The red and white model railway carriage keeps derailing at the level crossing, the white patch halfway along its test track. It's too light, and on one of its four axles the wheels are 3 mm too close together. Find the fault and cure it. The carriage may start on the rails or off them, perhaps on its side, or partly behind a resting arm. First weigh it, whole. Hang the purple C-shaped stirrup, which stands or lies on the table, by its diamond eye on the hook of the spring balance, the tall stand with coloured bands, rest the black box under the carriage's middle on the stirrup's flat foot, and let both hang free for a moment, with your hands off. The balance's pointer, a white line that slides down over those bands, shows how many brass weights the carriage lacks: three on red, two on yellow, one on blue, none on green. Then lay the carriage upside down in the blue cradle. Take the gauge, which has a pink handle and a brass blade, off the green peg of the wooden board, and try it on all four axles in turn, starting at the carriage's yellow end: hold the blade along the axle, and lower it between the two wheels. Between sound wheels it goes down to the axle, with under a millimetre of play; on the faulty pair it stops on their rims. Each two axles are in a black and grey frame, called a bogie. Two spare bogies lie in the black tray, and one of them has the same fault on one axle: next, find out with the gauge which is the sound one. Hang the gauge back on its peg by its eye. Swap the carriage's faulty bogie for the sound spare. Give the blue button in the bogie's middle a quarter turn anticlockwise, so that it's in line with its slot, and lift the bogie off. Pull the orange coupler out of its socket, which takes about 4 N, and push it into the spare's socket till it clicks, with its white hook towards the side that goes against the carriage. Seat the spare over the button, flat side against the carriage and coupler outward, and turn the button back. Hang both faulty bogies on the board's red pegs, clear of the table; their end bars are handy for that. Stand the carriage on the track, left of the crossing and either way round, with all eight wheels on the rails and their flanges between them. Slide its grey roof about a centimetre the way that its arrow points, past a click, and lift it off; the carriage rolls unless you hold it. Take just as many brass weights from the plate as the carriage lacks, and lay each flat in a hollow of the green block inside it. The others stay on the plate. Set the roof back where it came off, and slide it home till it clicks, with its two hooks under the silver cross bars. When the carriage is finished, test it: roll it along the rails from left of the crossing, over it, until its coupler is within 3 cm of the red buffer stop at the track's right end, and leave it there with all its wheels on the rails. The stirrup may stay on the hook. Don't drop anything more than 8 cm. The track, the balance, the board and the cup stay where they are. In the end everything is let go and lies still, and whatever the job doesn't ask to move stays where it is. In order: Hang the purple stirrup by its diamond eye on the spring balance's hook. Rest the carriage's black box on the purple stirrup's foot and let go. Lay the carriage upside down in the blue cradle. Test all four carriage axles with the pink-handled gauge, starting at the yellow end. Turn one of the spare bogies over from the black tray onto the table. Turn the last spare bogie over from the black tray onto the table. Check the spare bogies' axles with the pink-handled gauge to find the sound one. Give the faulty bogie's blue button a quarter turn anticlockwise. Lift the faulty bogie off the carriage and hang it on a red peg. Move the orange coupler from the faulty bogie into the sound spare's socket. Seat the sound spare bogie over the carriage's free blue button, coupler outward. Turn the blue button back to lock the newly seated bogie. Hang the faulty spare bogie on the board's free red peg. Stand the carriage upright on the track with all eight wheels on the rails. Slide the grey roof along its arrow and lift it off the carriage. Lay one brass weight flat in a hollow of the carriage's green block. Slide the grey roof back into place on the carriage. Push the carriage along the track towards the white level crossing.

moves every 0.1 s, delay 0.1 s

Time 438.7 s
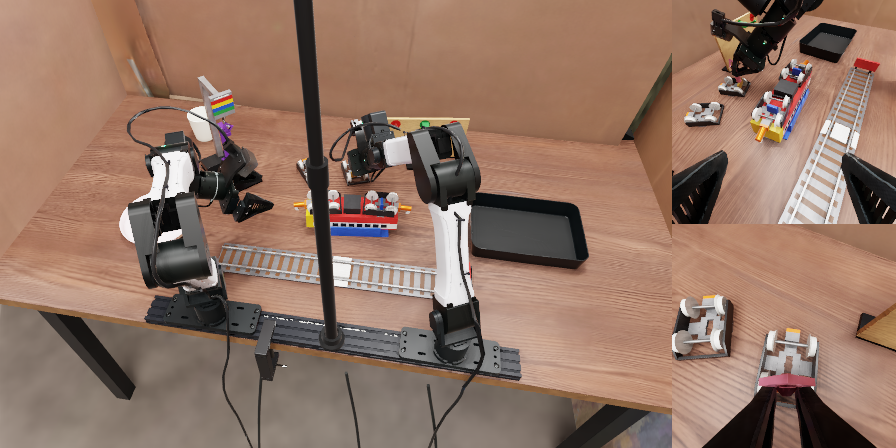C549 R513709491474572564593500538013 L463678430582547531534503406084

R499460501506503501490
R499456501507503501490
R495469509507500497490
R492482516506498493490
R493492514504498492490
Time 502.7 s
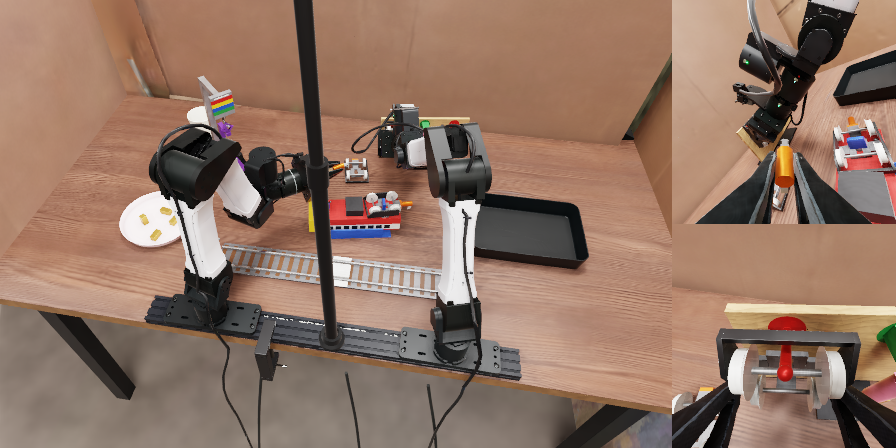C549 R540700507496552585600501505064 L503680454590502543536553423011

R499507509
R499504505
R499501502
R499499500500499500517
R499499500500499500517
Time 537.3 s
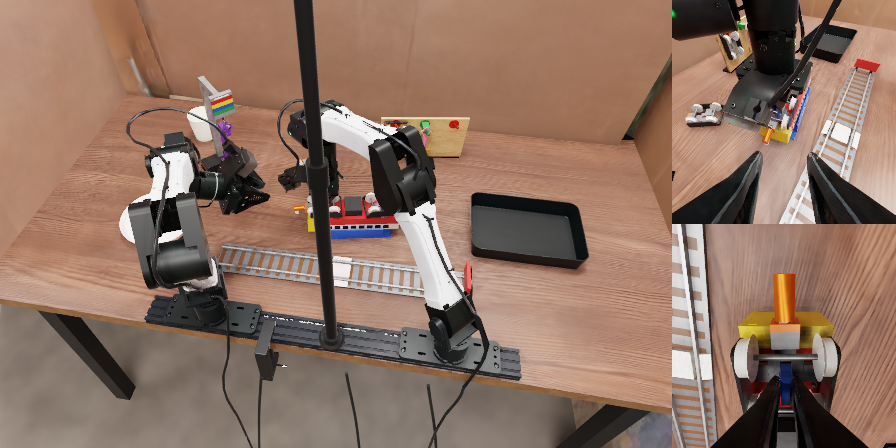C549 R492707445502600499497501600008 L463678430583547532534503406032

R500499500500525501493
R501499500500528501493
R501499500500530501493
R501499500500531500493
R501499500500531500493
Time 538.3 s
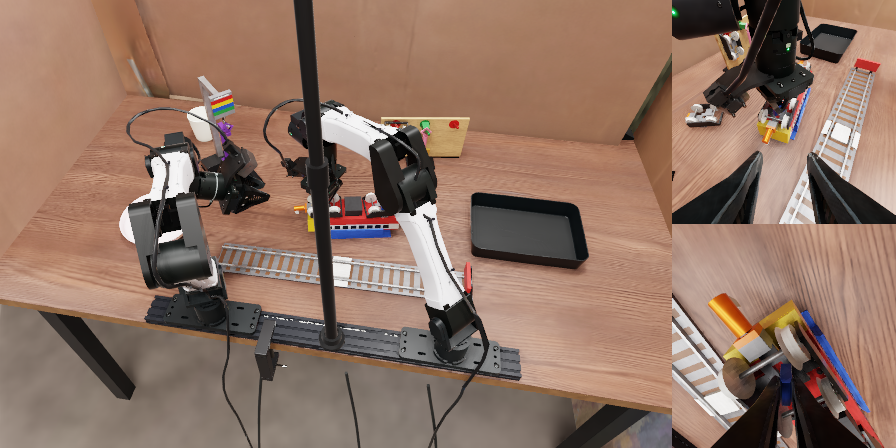C549 R491707446501600499555501583008 L463678430583547532534503406032

R501499500500532501493
R500499500500531501493
R500499499500531501493
R501499499499531501493
R501499499499531501493
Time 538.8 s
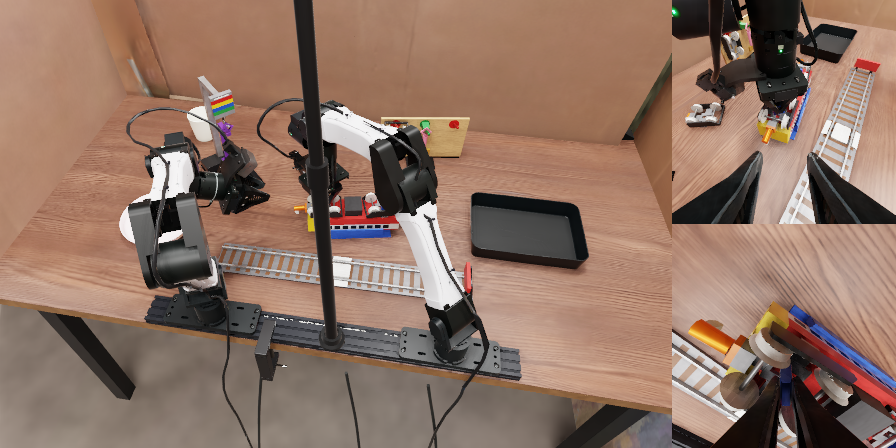C549 R492707446500600498583501556008 L463678430583547532534503406032

R500499500500531501493
R501499500500532500493
R501499499500532501493
R501499500500531501493
R501499499500528500493
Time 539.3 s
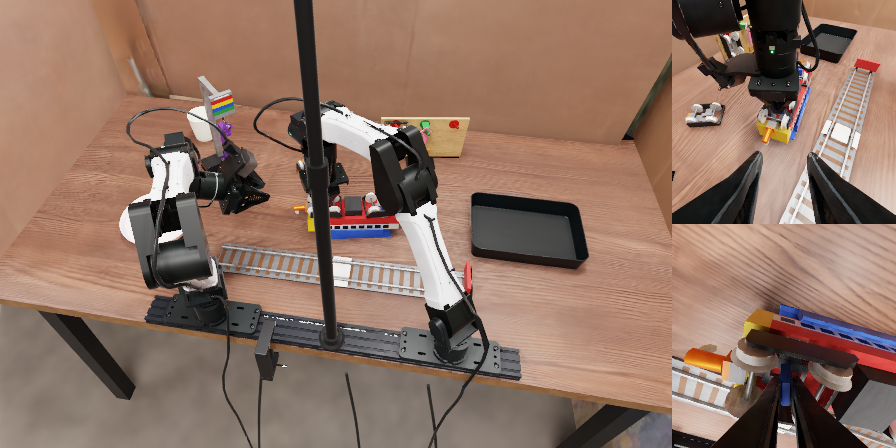C549 R492707447500600498596501528008 L463678430583547532534503406032

R501499500499525500493
R501499500500517500493
R501499500500511500493
R501499500500506500493
R501499500500504500493
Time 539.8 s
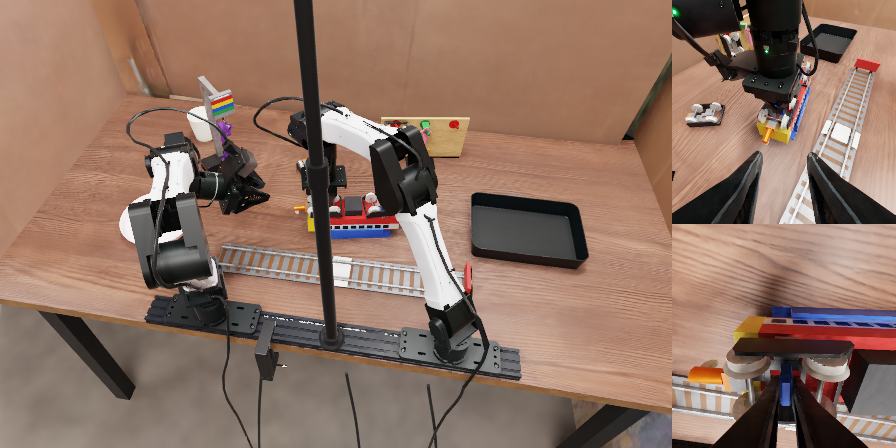C549 R492707447499600499600501508008 L463678430583547532534503406032

R501499500500503500515
R501499500500503500515
R501499500500502500512
R499498500
R499498500
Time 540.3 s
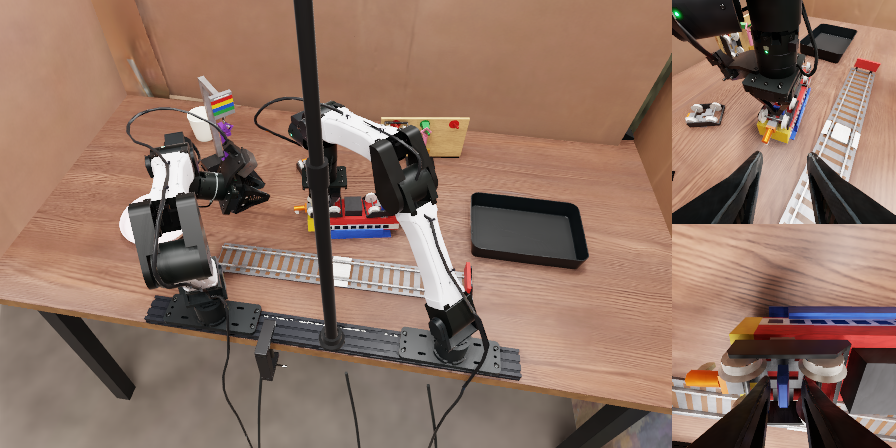C549 R492707447500600498600501505022 L463678430583547532534503406032

R499498500
R498485502502500502500
R497471504505500504500
R497469503503500503500
R496466504502500502500
R495471506503500502500
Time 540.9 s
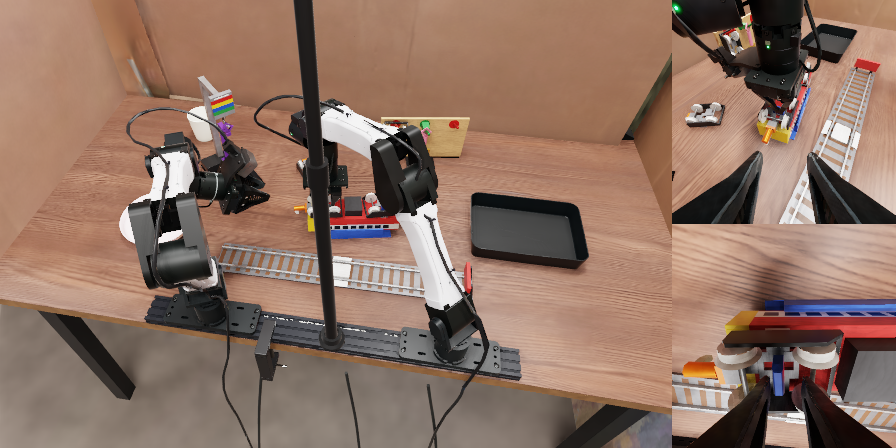C549 R493704446501600496600499504022 L463678430583547532534503406032

R494482507504500503500
R495492505502499502500
R496494504
R496494505
R496494505
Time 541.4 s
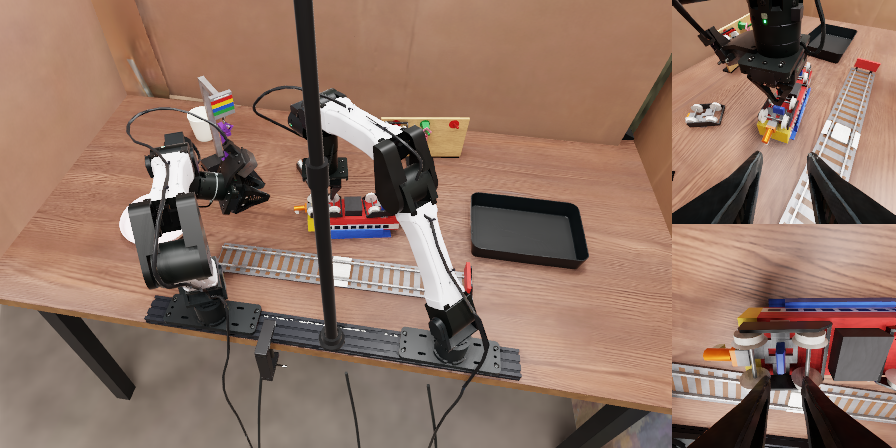C549 R493699446500600498600500504022 L463678430583547532534503406032

R497496503
R498499502
hold
hold
hold
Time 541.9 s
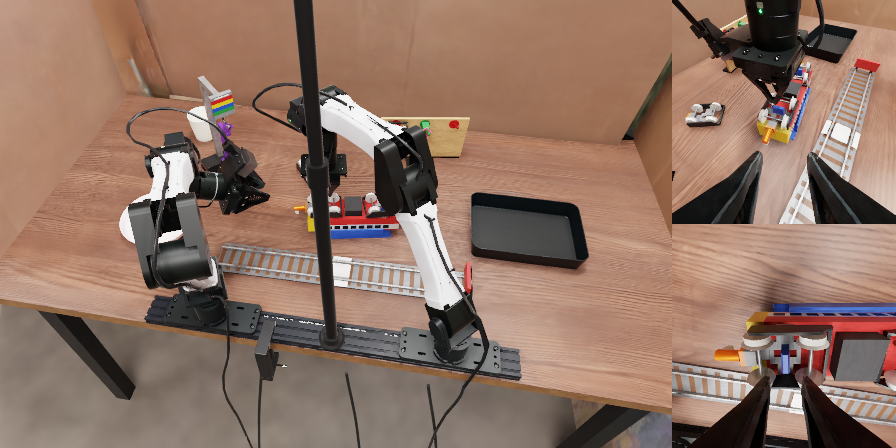C549 R492698448499600499600501504022 L463678430583547532534503406032

hold
hold
hold
hold
R500494511505497500540
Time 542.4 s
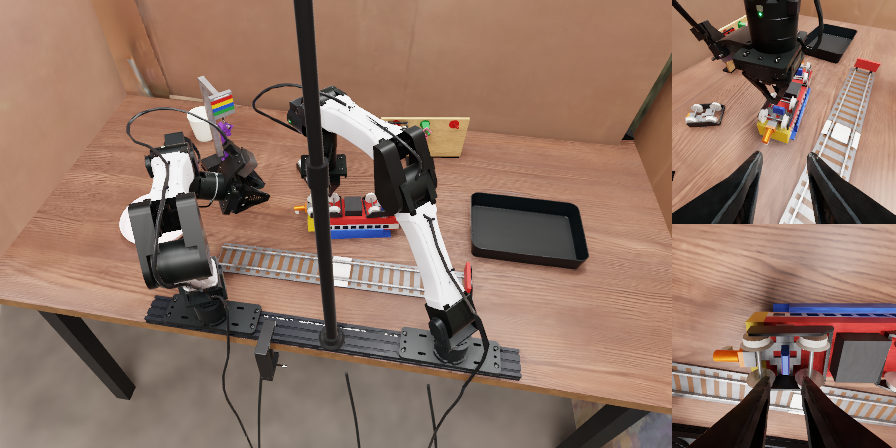C549 R492698447499600499600501505022 L463678430583547532534503406032

R500489522509494500540
R502495531512490500540
R505504537514487499524
R505512541515485499513
R506517540515485498500
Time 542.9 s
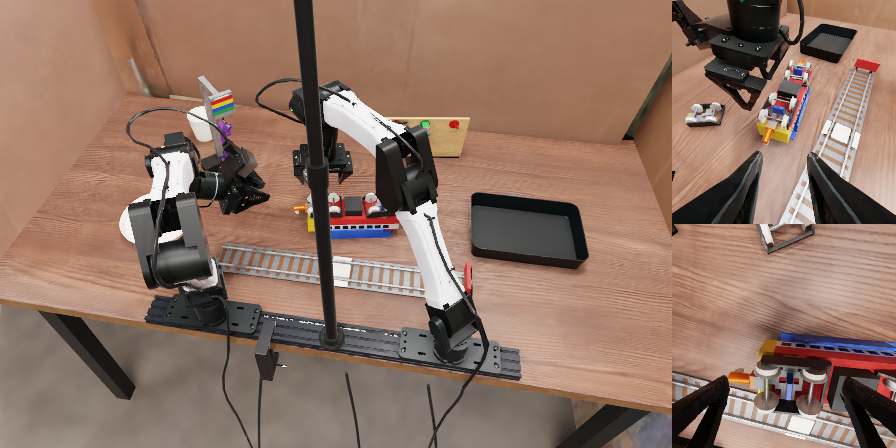C549 R489695461491598516599506516084 L463678430583547532534503406032

R508519524509488496500
R506524521508488496500
R502525526510487498500
R503523519508489498500
R506527519507489497500
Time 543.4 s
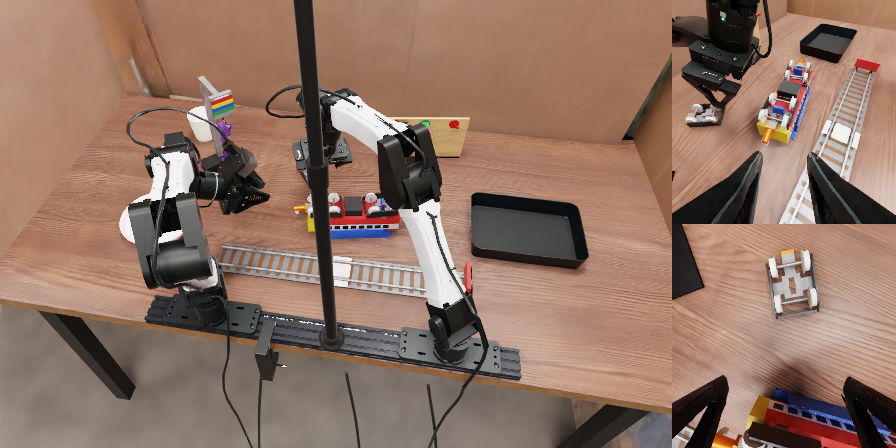C549 R488700475484593532595505532084 L463678430583547532534503406032

R504527522508489498500
R503526520507490498500
R502526515504492498500
R499522513503494499500
R497519511503495500500
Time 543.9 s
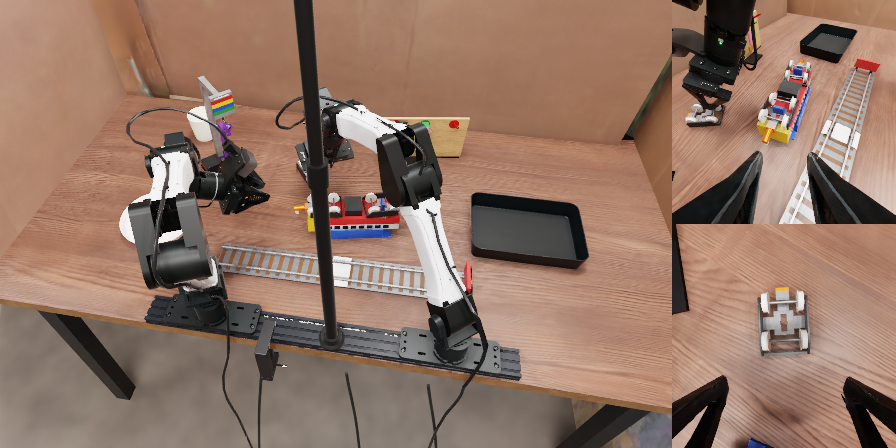C549 R487706486480588542591501542084 L463678430583547532534503406032

R496515510503496500500
R497511507502497500500
R498511504
R498510503
R498509504
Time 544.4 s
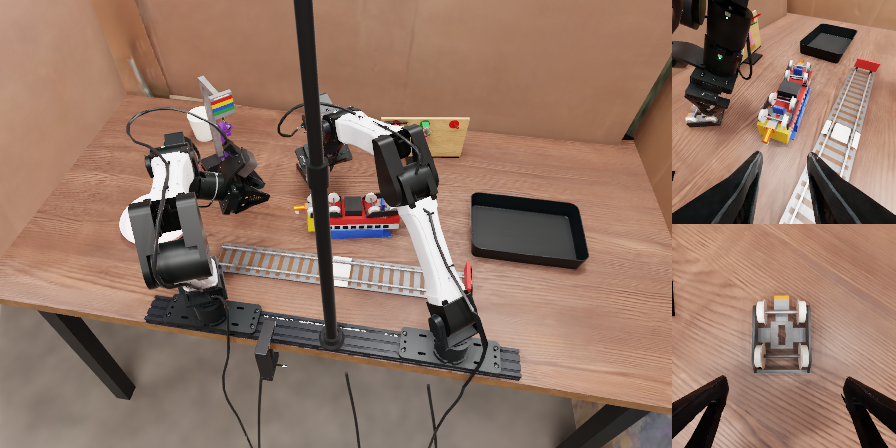C549 R487711489479587544589500545084 L463678430583547532534503406032

R497508504
R497508505
R497506504
R497502504
R497498504
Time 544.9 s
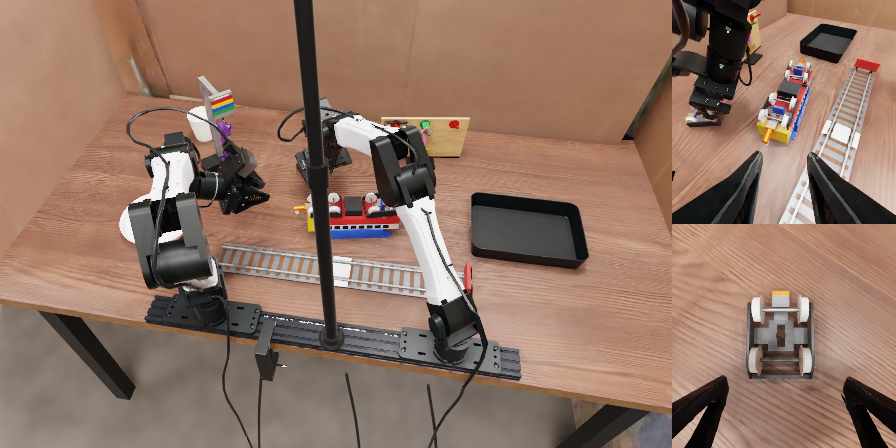C549 R486714490479588543589499545084 L463678430583547532534503406032

R497497503
R497498503
R498499502
R498499502
hold
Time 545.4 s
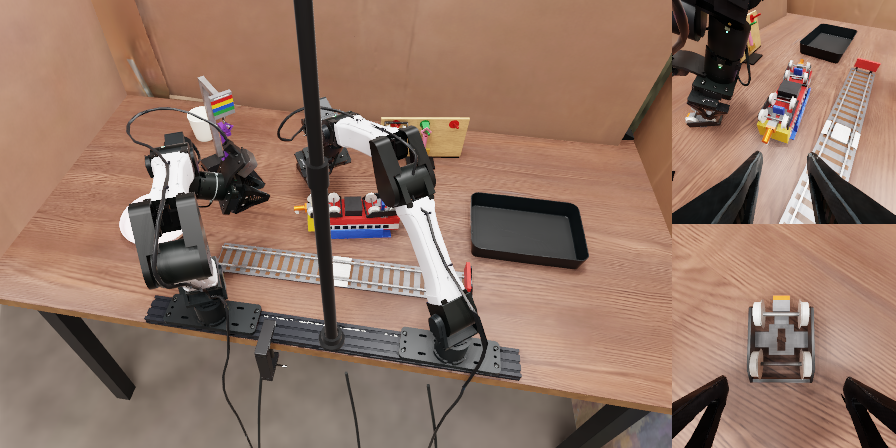C549 R486714490478587544589500545084 L463678430583547532534503406032

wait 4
R496505502
R491512504
R490517506499499500500
R493518506
R493514504
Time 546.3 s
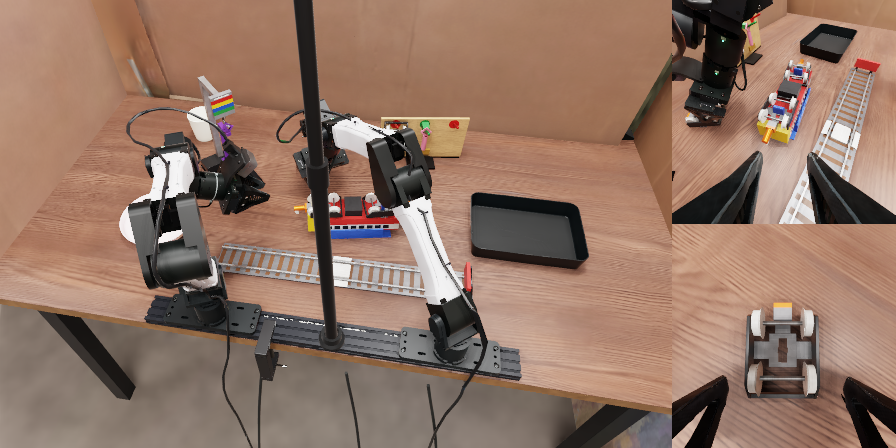C549 R484718493477587544589500545084 L463678430583547532534503406032

R495506501
R495504501
R495504502
R495507502
R496508500
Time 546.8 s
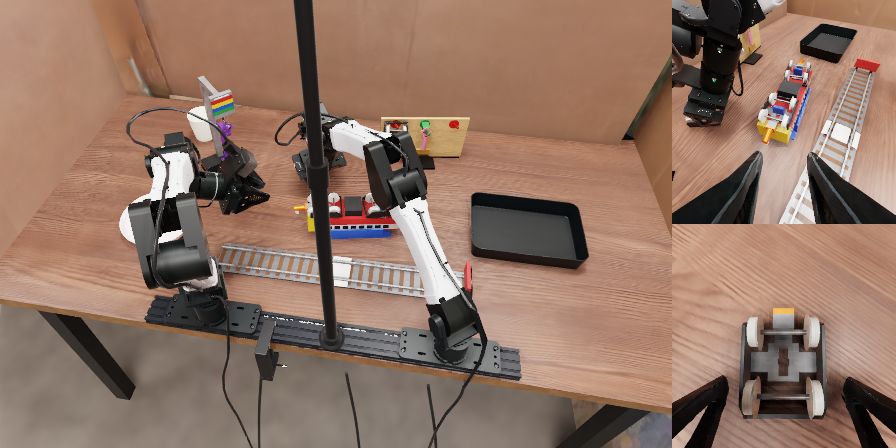C549 R483721495477587544589500545084 L463678430583547532534503406032

R496508500
R496507501
R497504501
R497503499
R498501498
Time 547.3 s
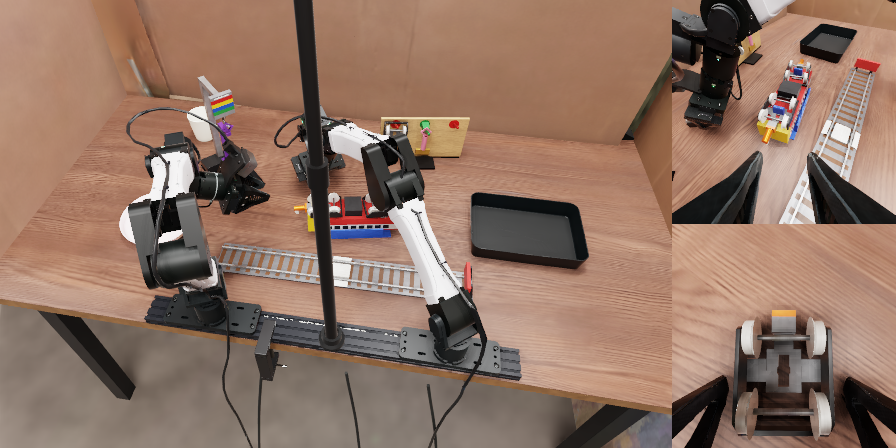C549 R482723496477587544589500545084 L463678430583547532534503406032

R498500498
R498501498
R498501498
R498500498
R498500498
R498500498
R498500498
R498500498
R498500498
R499500499
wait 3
R500500500500500500460
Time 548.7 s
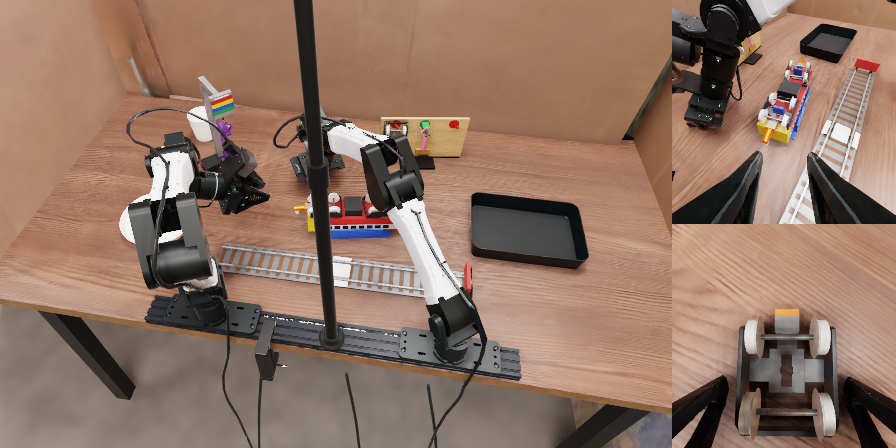C549 R482723496477587543589500546084 L463678430583547532534503406032

R500500500500500500460
R500500500500500500460
R500500500500500500460
R500500500500500500460
R500500500500500500460
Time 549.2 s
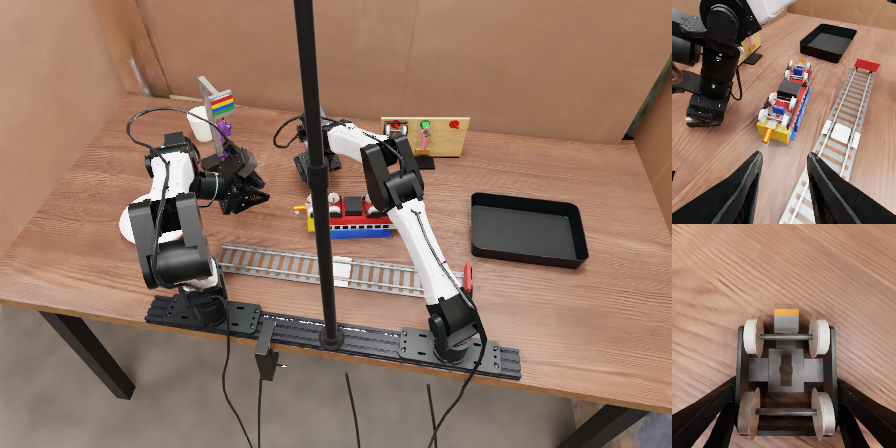C549 R482723496477587543589500546064 L463678430583547532534503406032

R503476504502501501490
R505451507504502503490
R504437508506502503490
R504428508507502504490
R513431500505505505490
R523436494505508507490
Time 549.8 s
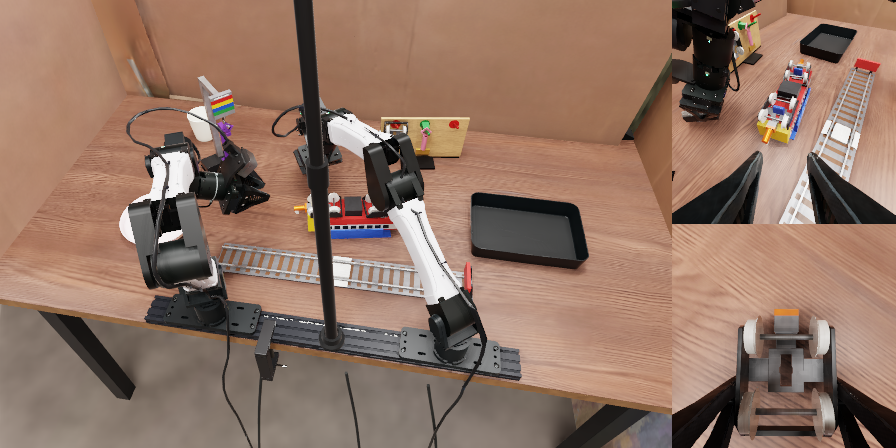C549 R483714494479589541589500545064 L463678430583547532534503406032

R531449484504512509490
R538465476501515510490
R542479471499517510490
R531486479499513508490
R531486480499514509490
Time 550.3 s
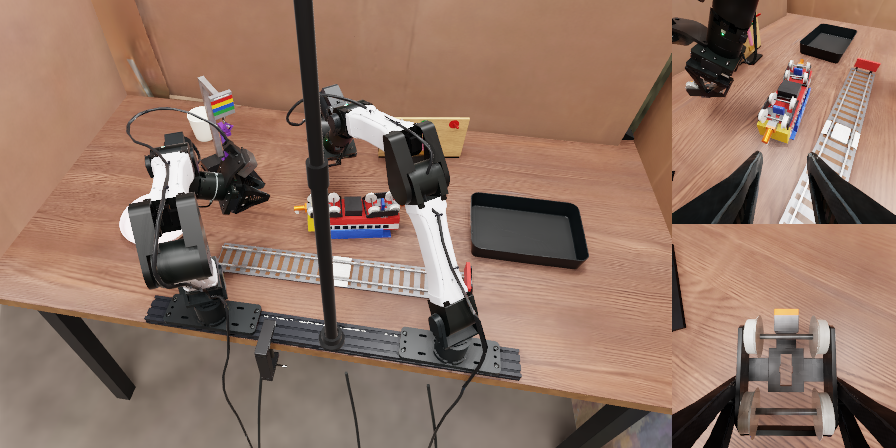C549 R494703487477586546594508532064 L463678430583547532534503406032

R534484479500517511490
R531483480499515510490
R534480483500518512490
R536481485501520514490
R539484482499523515490
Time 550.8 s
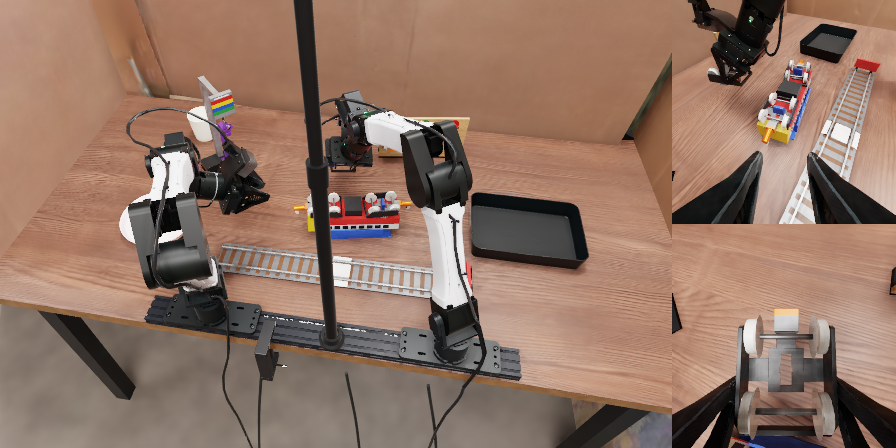C549 R503700481476584549597518517064 L463678430583547532534503406032

R540485484499525516490
R538485487499525516490
R537486487499525517490
R537487489499525517490
R536487489499525517490
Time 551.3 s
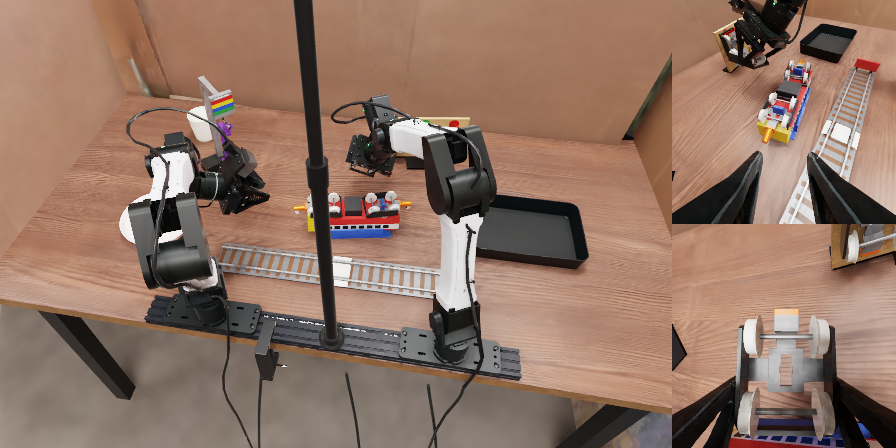C549 R519697478476580555592537486064 L463678430583547532534503406032

R535488490499525517490
R534488490499525517490
R534489491499526516490
R534489491500526516490
R535489491500525516490
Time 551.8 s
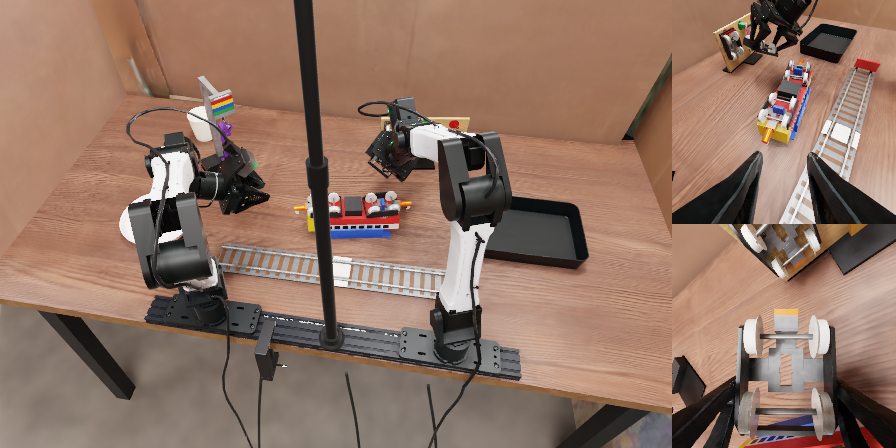C549 R532695477479577560575552459064 L463678430583547532534503406032

R536489491500525516490
R535489491500525517490
R534490491500525517490
R533491490499525517490
R534492489498526516490
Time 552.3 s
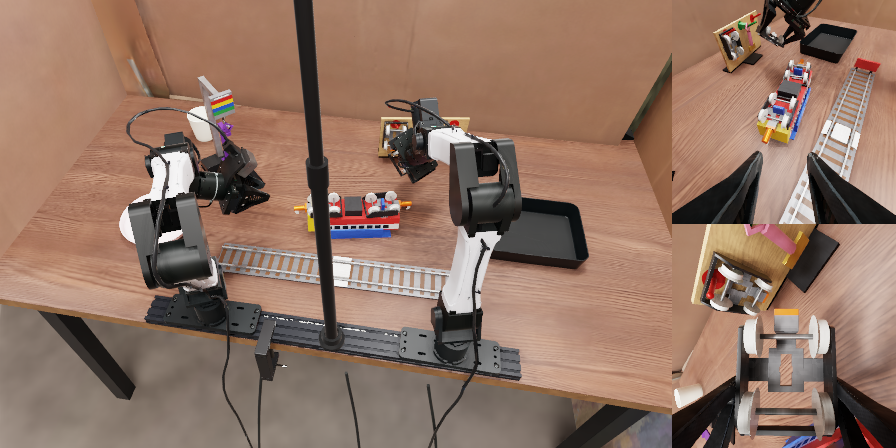C549 R545693476484575564548563438064 L463678430583547532534503406032

R534485494501525516490
R534478498503525516490
R535486499501525516490
R535494499499525516490
R535492501499525516490
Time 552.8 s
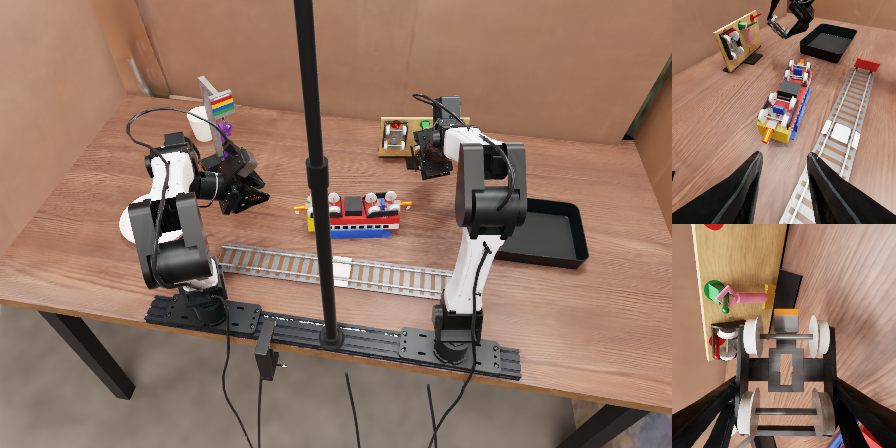C549 R558691476490575566515566427064 L463678430583547532534503406032

R535490504500525516490
R536490508501525516490
R537493510501526516490
R538495515500526516490
R539496520500525516490
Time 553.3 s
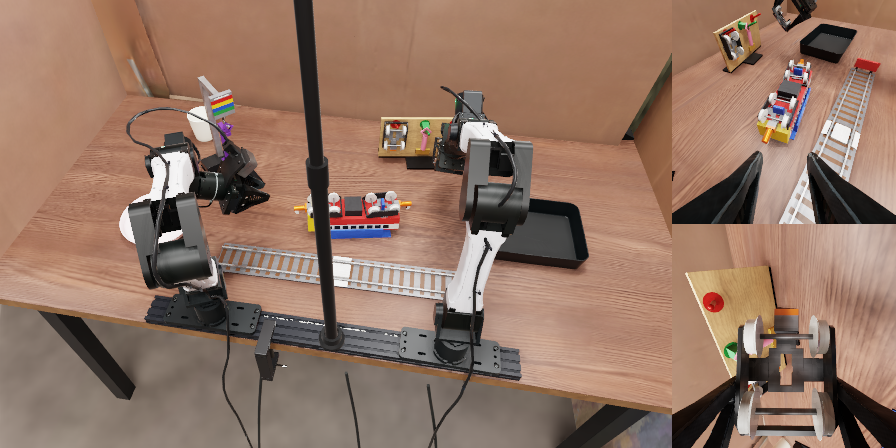C549 R572690479497575567480565426064 L463678430583547532534503406032

R538498526500524514490
R535499527500521513490
R531499525501519511490
R522498514501513507490
R516498513501510505490
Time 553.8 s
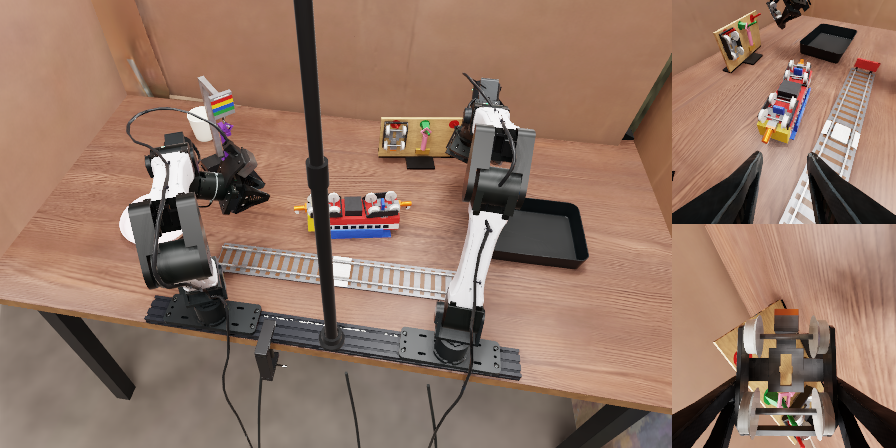C549 R582691489501576566455559433064 L463678430583547532534503406032

R512498514501508503490
R512500516501507503490
R512502512501506502490
R511500507501505501490
R508499506501504500490
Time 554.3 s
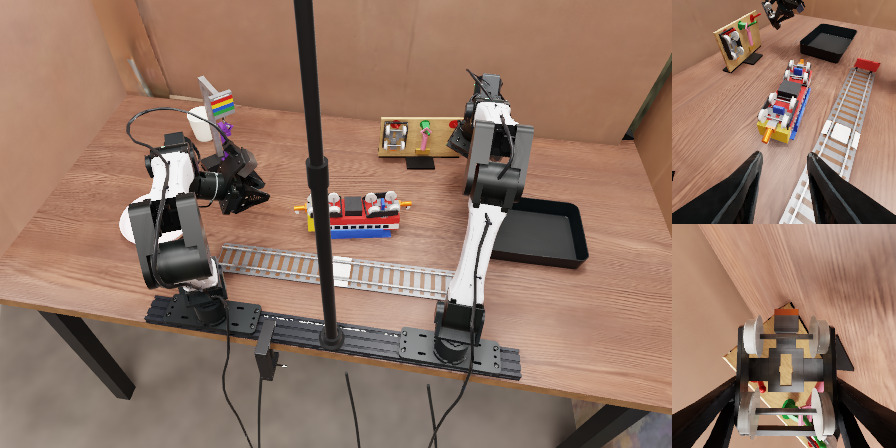C549 R584693495501576565448556436064 L463678430583547532534503406032

R507497507501503500490
R506498507
R506499507
R505500506
R505499505
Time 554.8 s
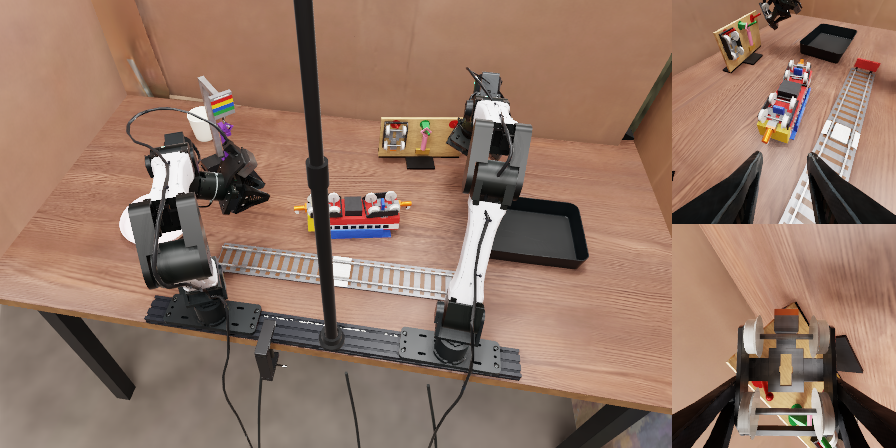C549 R585693499501575566447556437064 L463678430583547532534503406032

R504498502
R504497501
R504497500
R504497500
R504498500
R504498500
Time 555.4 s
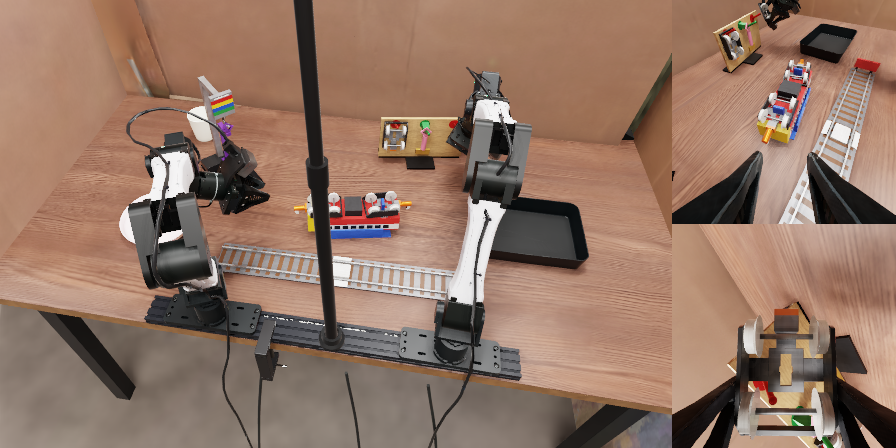C549 R585693499501575566446556437064 L463678430583547532534503406032

R503498500
R502498500
R502499500
hold
hold
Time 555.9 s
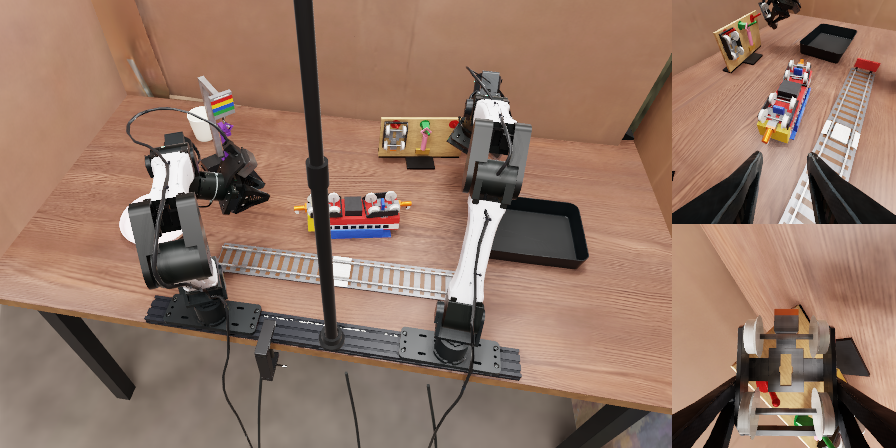C549 R586693499503575566446557438064 L463678430583547532534503406032

hold
R499500502
R498501505499499499490
R498502507
R498504505
R498505502
R499504500
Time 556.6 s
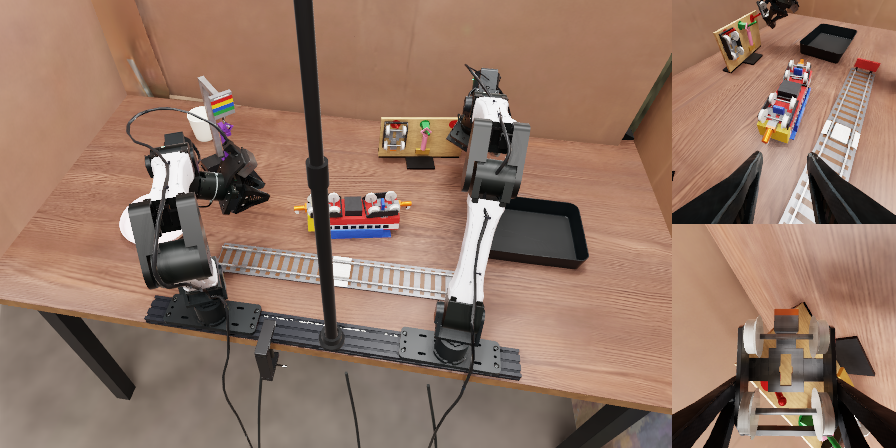C549 R586693501504575566446557438064 L463678430583547532534503406032

R499503500
R499503500
R499503500
R499503500
R499503500
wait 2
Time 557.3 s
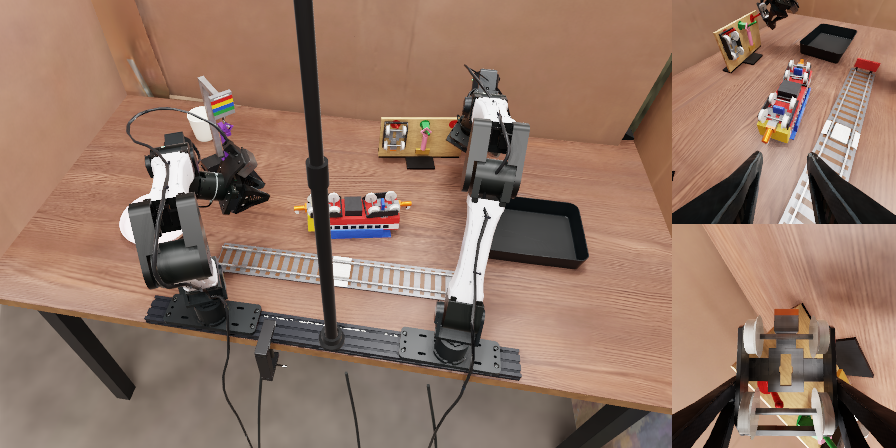C549 R586693501504576565446556437064 L463678430583547532534503406032

hold
R500501502
R500502504
R500503507
R500503508
R500502506
R500502506
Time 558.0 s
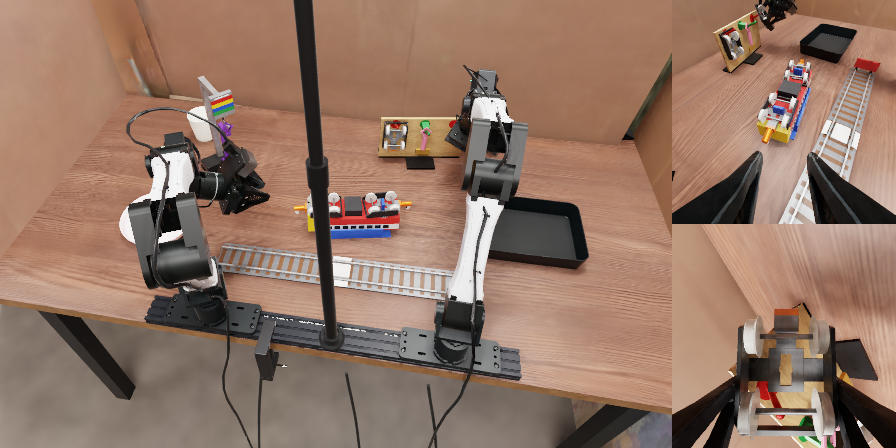C549 R585695503503576565446556437064 L463678430583547532534503406032

R500501506
R500501506
R500502506
R500502507
R501501506
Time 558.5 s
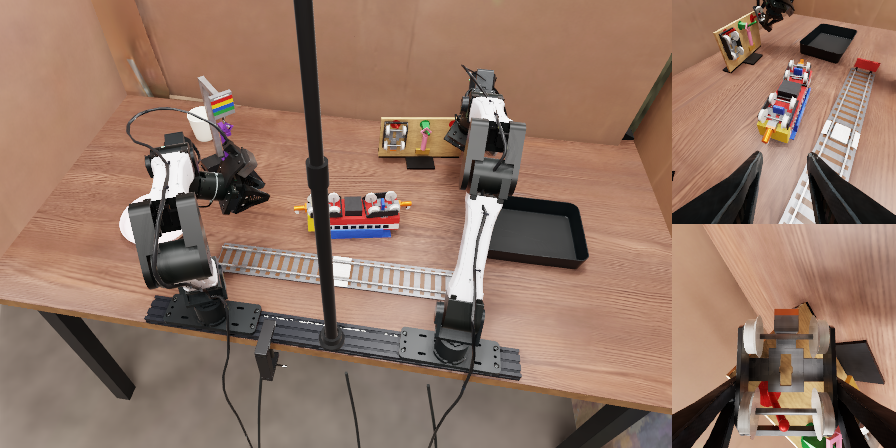C549 R585696506503576565447556437064 L463678430583547532534503406032

R501500503
hold
hold
hold
hold
hold
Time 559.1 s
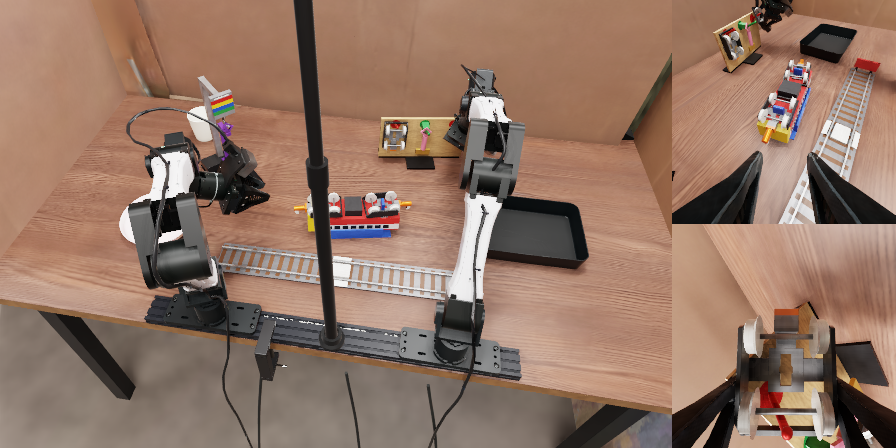C549 R585696507503576565447556437064 L463678430583547532534503406032

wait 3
R502493493501501500490
R504487487502502500490
R504488483
R505487481
R505490489
R503496496501501500490
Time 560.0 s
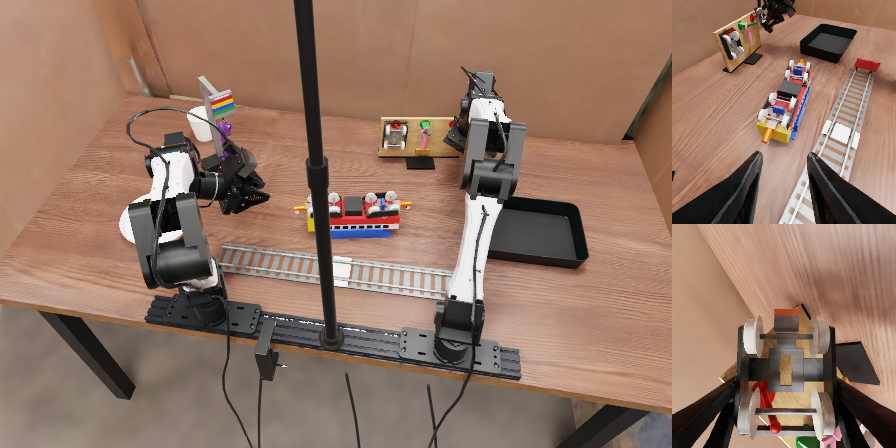C549 R585696504503576565447556437064 L463678430583547532534503406032

R502499496500500500517
R503499495500501500517
R504498495500501500515
R505499495
R505498495
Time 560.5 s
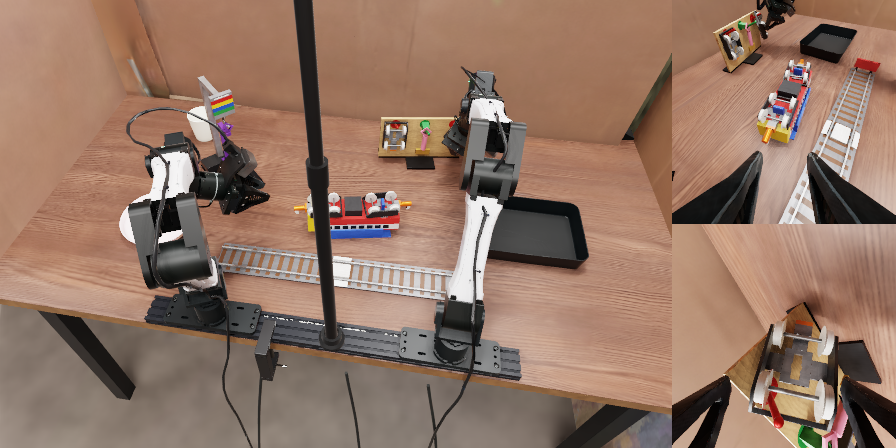C549 R585696504504576565447557437080 L463678430583547532534503406032

R504499495
R501487485
R498476475500499500500
R491468471500494497500
R484464472500489494500
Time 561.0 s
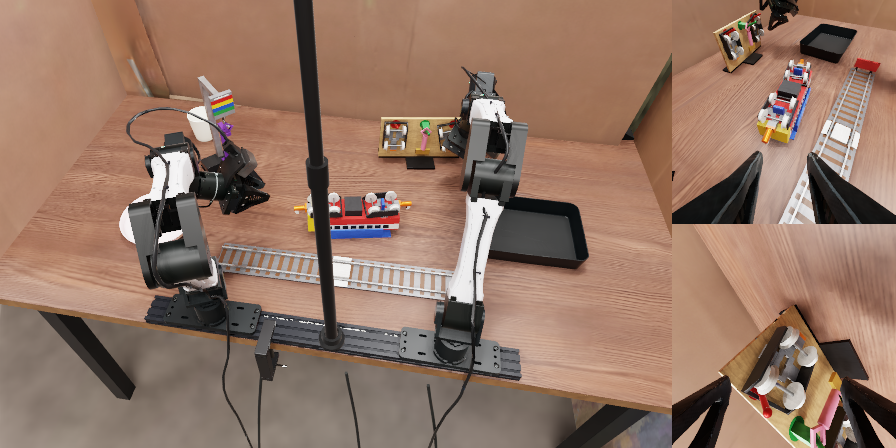C549 R584692499504577564447556436080 L463678430583547532534503406032

R480477477498483491510
R479492481496478488510
R475502485494475487505
R473505486493473487500
R473502488495472487500
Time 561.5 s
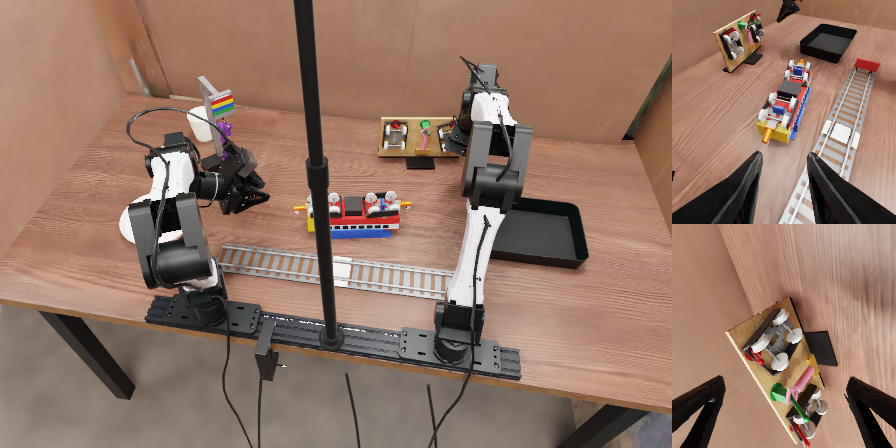C549 R580688491501580560469557424089 L463678430583547532534503406032

R474499488496472487500
R474498487497472487500
R474498487497472487500
R476499486496472487500
R477499486496472486500
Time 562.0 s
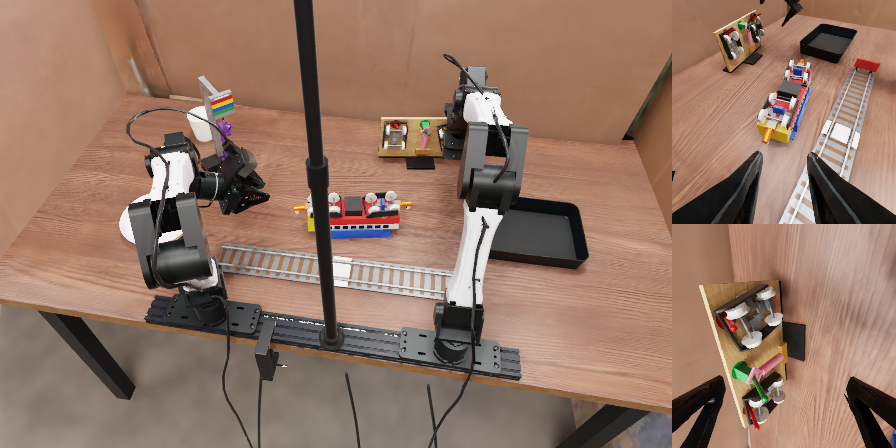C549 R573688488498583555499555417089 L463678430583547532534503406032

R477500487496472487500
R477499487496471487500
R477499487497471487500
R477498488498471487500
R477497487498471488500
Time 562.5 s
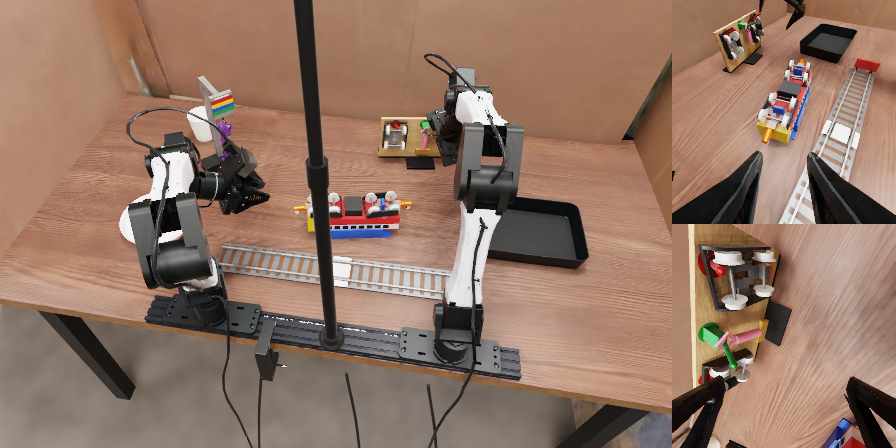C549 R565689483494588548536547419089 L463678430583547532534503406032

R477499486497472488500
R478500486497472488500
R479500486497472489500
R485499489498479491500
R486498491499480492500
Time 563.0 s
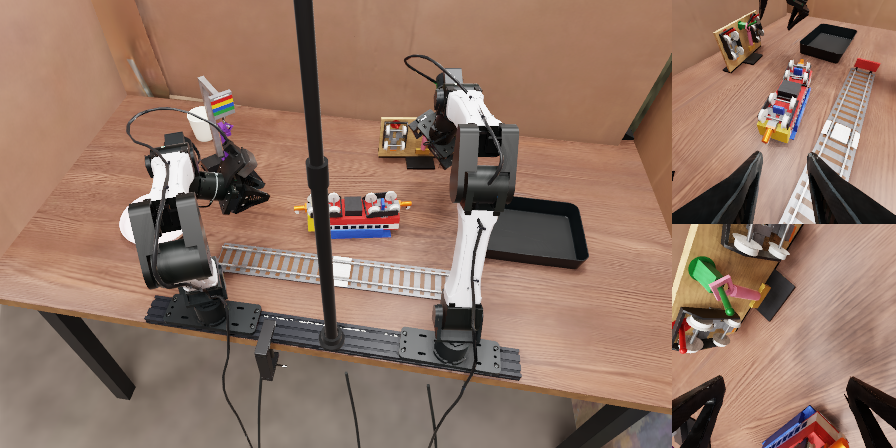C549 R558690479492591541565536433089 L463678430583547532534503406032

R486498491499481493500
R486498491499481493500
R489497494500486495500
R489497494500487496500
R489497493499487496500
